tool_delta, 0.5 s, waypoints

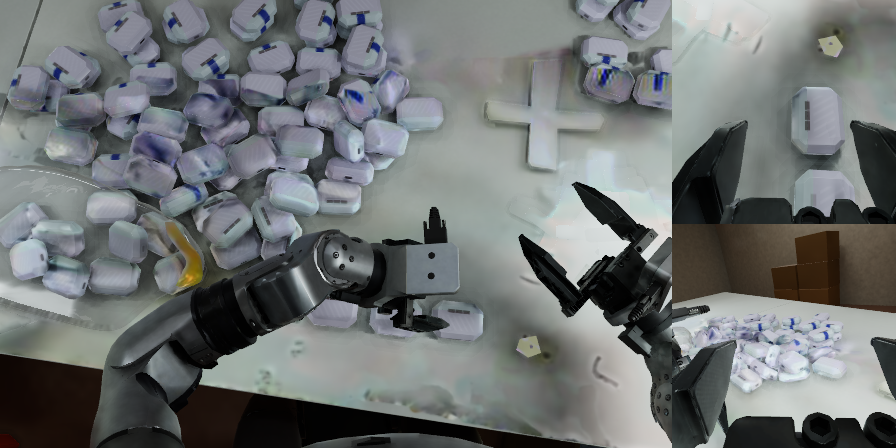R 214 573 177, -67 -10 73, 72 13 68, 79. L 116 667 120, 75 65 -8, -10 -1 -99, 59. Camera 732, 0 96 29, 100 0 0

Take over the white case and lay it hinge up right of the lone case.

R500500500500500500501 L510481472500513501502
